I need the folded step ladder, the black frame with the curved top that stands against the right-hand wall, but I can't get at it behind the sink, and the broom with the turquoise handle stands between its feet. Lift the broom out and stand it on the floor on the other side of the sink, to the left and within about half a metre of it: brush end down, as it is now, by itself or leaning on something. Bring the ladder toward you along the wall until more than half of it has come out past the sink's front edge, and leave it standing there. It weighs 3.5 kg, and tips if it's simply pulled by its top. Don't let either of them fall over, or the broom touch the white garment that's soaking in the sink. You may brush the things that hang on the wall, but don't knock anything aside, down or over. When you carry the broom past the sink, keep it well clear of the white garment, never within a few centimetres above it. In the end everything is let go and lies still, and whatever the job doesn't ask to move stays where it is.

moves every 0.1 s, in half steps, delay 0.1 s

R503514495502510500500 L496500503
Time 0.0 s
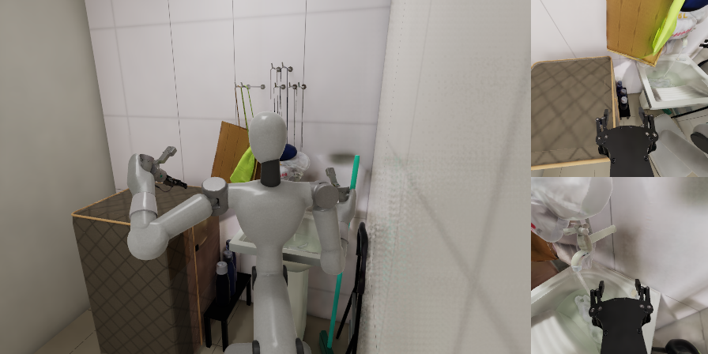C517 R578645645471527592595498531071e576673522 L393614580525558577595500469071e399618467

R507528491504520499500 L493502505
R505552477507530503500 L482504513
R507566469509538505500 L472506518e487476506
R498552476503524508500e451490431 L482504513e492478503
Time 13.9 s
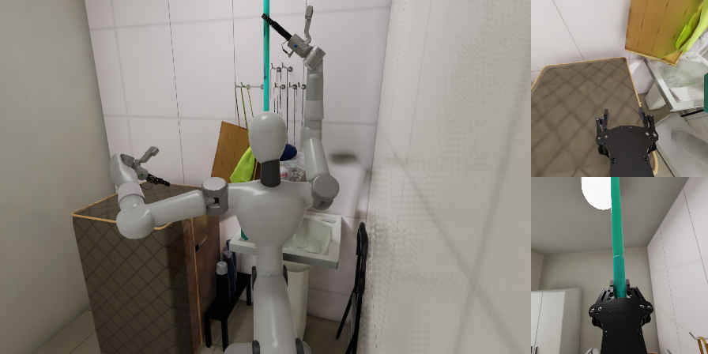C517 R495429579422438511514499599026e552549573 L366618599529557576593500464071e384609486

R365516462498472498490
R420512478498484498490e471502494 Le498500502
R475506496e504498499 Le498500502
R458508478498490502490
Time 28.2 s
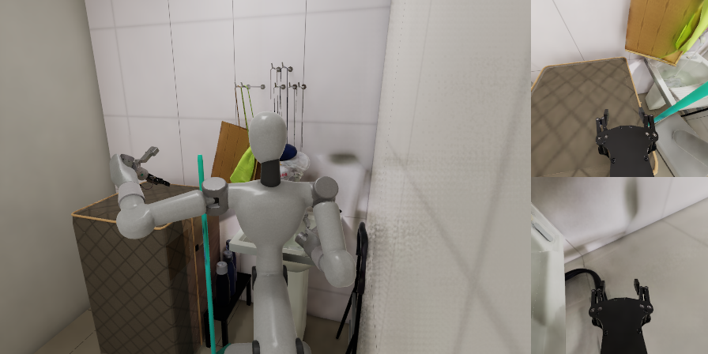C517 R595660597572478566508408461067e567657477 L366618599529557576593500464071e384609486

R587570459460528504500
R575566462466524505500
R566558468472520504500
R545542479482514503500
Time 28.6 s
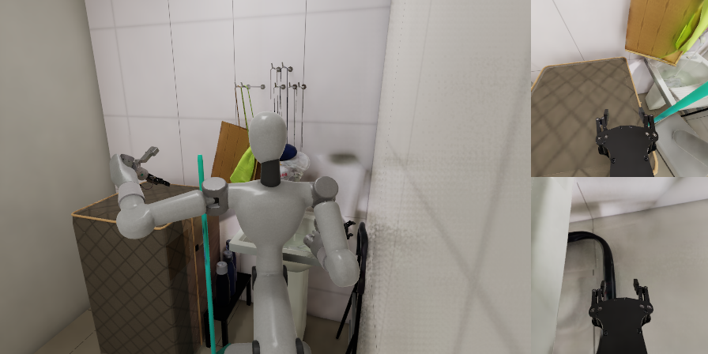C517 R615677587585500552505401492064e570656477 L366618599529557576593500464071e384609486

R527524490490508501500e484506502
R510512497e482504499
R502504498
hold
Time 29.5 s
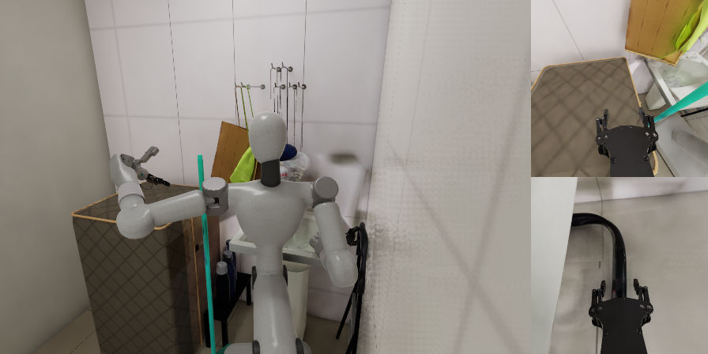C517 R624683587588505547507400499064e571658479 L366618599529557576593500464071e384609486

R514500512502498500495e488506504
R516502512502498500495e484506504
R515502508
R513500508
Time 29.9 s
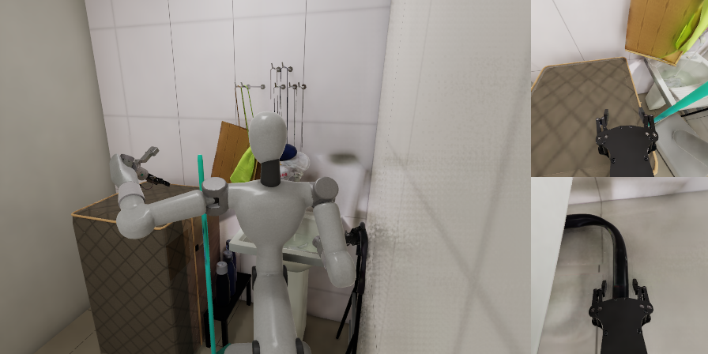C517 R627684589587505548506400498060e570659481 L366618599529557576593500464071e384609486

R511500508
R511500508
R512500510
R509500509e489508506
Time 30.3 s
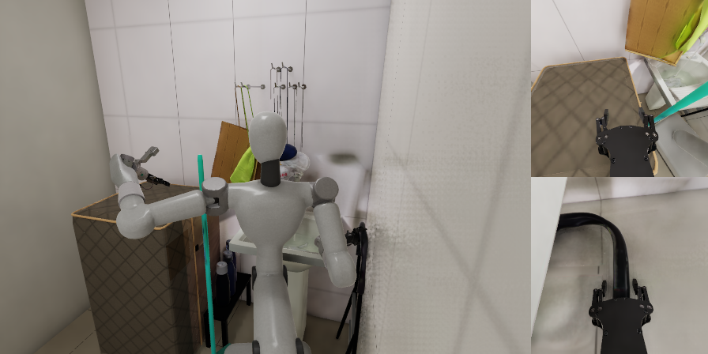C517 R630684590588505548506400498060e571660482 L366618599529557576593500464071e384609486

R505498505e484506504
hold
hold
hold
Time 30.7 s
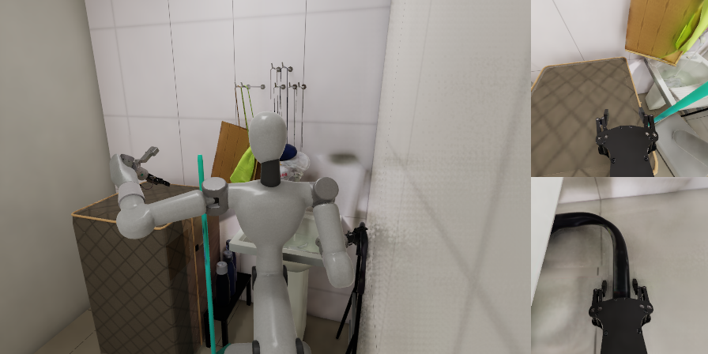C517 R631684591587504548506400498060e570661482 L366618599529557576593500464071e384609486

hold
R498500502500500500460
R498500498500500500460
R500500498500500500460
R500490500502500498470
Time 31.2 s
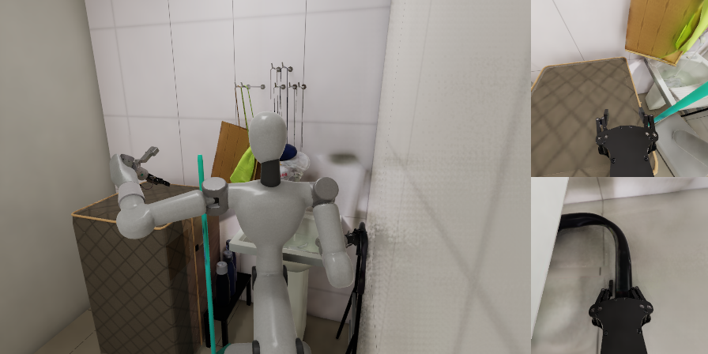C517 R630685591587506548508400498030e569661482 L366618599529557576593500464071e384609486

R500490500502500498470
R500490500502500498470
R499482496499500496490
R499476496499500492490
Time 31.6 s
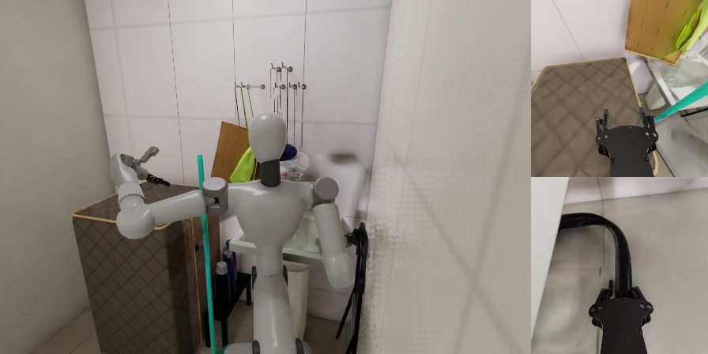C517 R630685591587506548508400498030e569661482 L366618599529557576593500464071e384609486

R502466500500500488490
R505456503500500486490
R505448503500500484490
R503438506503500479490e492502499
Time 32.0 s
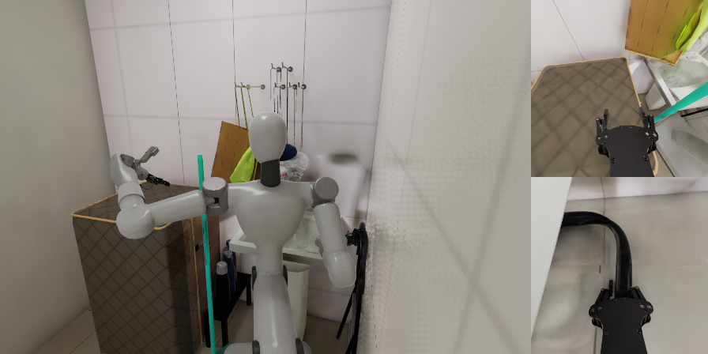C517 R630685590588507548506400503031e571660481 L366618599529557576593500464071e384609486

R501430508505498479490e484502498
R505422503507500479490
R506418499509500478490
R504412499511500476490
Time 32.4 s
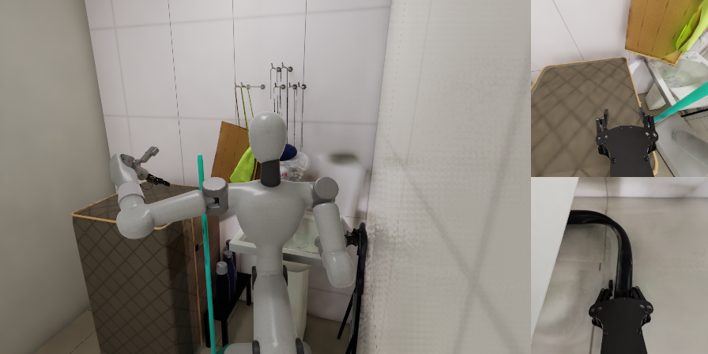C517 R630685589588506548503400507031e569659480 L366618599529557576593500464071e384609486

R500412498511498476490e480494489
R497412494513498478490e472492486
R500420484513500480490
R499424480511500480490
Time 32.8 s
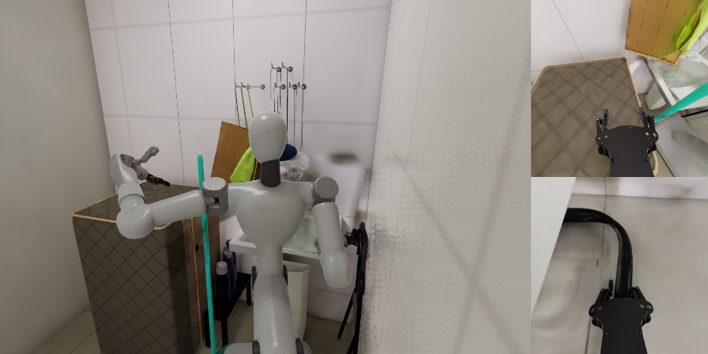C517 R628683586588505548501400508031e566658478 L366618599529557576593500464071e384609486

R498424476513500482490
R496424474513500482490
R493426469511500482490
R493424465511498482490
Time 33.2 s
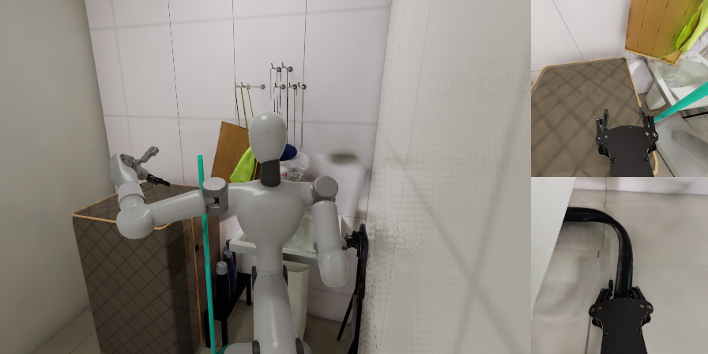C517 R626683579588504548501400508031e561653472 L366618599529557576593500464071e384609486

R490426461511498482490
R487428457511500482490e501456465
R487430453511500482490e509450464
R485430454511496480490
